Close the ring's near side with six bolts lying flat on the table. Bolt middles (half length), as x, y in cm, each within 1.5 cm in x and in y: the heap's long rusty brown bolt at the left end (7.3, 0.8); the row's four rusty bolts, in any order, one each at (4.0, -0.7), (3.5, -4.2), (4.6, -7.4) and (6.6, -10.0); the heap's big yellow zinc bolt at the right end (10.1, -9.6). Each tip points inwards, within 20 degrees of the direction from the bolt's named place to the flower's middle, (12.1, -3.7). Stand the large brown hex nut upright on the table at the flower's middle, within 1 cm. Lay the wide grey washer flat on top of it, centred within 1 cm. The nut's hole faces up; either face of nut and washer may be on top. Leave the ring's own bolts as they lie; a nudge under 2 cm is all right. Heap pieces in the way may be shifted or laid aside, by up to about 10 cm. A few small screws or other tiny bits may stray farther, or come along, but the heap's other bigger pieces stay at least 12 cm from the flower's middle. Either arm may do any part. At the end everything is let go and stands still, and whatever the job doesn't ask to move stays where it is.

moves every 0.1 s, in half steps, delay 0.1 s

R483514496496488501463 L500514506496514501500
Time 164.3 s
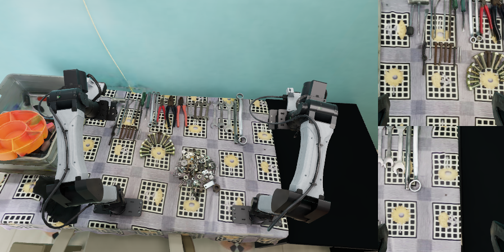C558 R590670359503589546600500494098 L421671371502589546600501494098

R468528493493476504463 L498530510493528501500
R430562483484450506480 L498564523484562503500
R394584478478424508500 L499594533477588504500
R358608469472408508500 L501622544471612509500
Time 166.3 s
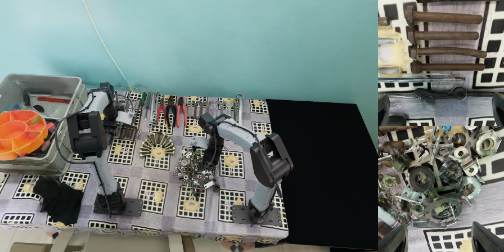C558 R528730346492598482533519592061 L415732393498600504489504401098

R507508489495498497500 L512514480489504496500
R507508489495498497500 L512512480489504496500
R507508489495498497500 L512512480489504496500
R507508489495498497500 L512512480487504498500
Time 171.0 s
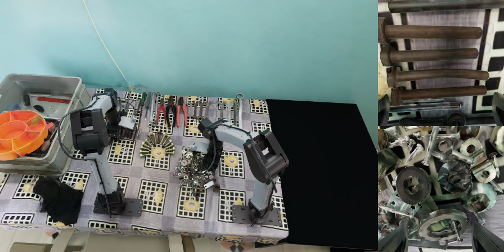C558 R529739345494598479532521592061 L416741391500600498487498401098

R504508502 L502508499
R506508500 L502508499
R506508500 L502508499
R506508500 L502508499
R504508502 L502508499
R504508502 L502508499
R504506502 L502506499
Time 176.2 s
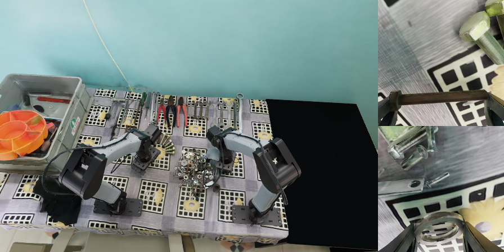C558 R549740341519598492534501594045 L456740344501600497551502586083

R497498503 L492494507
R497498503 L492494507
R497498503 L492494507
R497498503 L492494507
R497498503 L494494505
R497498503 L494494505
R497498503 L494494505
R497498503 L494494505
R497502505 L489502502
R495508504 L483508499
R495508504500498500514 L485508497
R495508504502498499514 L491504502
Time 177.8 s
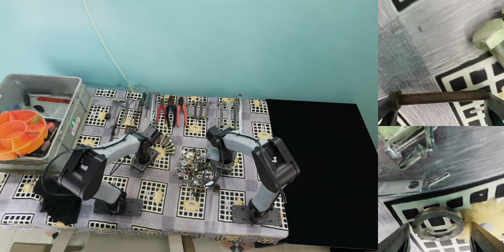C558 R549741341520597491534502594057 L455741342500600497550503586083

R495470507 L498496507506502500516
R495438507 L498496507506502500516
R504376505504504505500 L498484507506502500512
R514328498502508506500 L498474504
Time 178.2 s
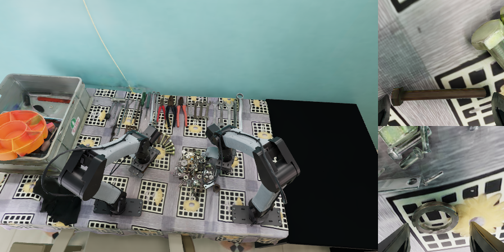C558 R548736343520598491535501594057 L455741343500600497550502586098

R562308492507530518500 L495452507
R605316484508552528500 L493432514503500500500
R644378474510566536500 L476422539501494502500
R645430476515566542500 L456424556500488503500
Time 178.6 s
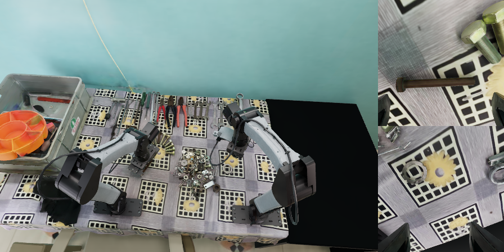C558 R559706348509600501555494583057 L455735345501600500549500587098

R608476481517552538500 L429448580497484503500
R571500494520540533500 L416472593494484505500
R521508503515516524500 L405494610493486504500
R496504511514502517500 L405498623495488504500
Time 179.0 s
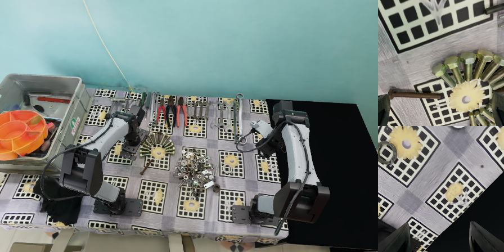C558 R581700344496600507582500557057 L444727359501600500535499594098

R485500516513494510500 L406500627498488501500
R485500513512494508500 L411504626500488503500
R488500510511494507500 L424512605498490501500
R489500509510494505500 L435520587498490501500
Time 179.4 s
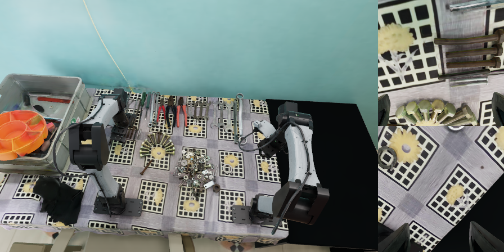C558 R582701344492599509583502555057 L428728381501600500523500597098

R488500508510494505500 L459524551496494501500
R488500508510494505500 L477526528
R489500509510496505500 L491520511
R491500508510496505500 L494516508
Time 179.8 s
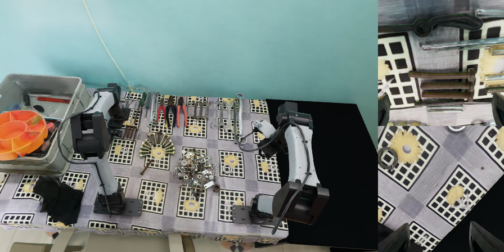C558 R581701345492599509583502556057 L422731389501600498517501598098

R489500509510496505500 L495510510
R489500509510496505500 L494510508
R489500509510496505500 L494510508
R491500508508496503500 L495510507
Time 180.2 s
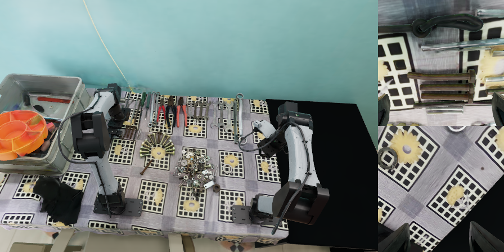C558 R581701345492599509583502556057 L422732389501600498517501598098

R490500506508496503500 L495510507
R491500508508496503500 L494510505
R491500508508496503500 L494510505
R491500508508496503500 L494510505
R491500508508496503500 L494510505
R491500508508496503500 L494510505
R491500508508496503500 L494508505
R490500506508496503500 L495504504
R491500505505496503500 L497500505
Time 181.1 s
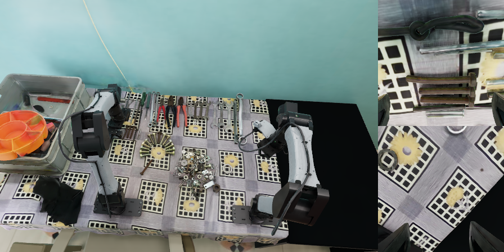C558 R581701345491599511583501556057 L422733389501600498518502598098

R494500505 L498498504
R495502504 L498498504
R497502503 L498498504
R497502503 L498498504
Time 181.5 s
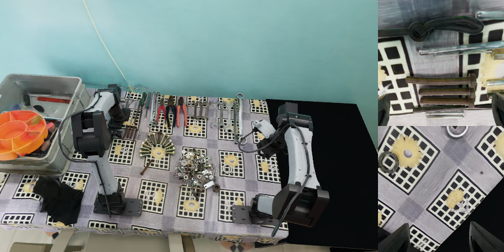C558 R580700345490599512582501557057 L422733390501600498519502598098

L498498504
L498498504
L498498504
L500498503
L500496503
L500496503
L500498503
hold
L500510503
L500522503
L500534500
L500544494
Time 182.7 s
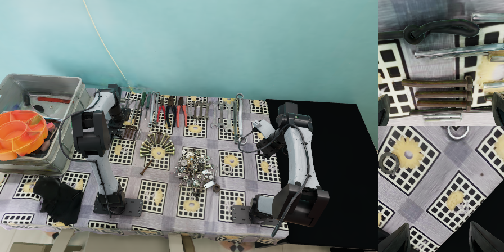C558 R580701346490599512582501557057 L421734391501600499519501598098

L501544489
L501540492
L501528492
L501522492
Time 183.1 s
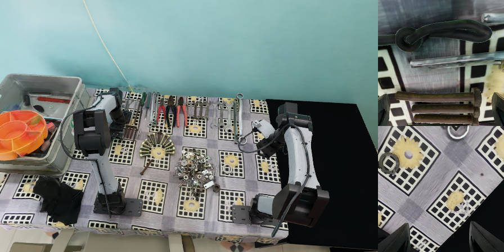C558 R580701346490599512582501557057 L421740390501600499519501598098

L502516490
L502512490
L501510489
L501508489
